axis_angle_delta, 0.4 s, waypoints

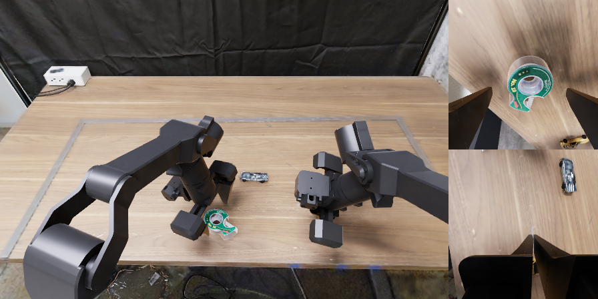R 402 -156 68, 32 35 -88, 94 -18 28, 0. L 392 48 39, -5 -25 -97, 89 -46 7, 86. Camera 39 17 621, 69 2 -72, 1 -100 -1

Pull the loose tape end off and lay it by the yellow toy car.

right position: 3.4 -8.5 -0.3; rotation: -0.50 -0.85 -0.13 14.1
left position: -2.0 2.2 5.4; rotation: -0.45 -0.89 0.02 10.1
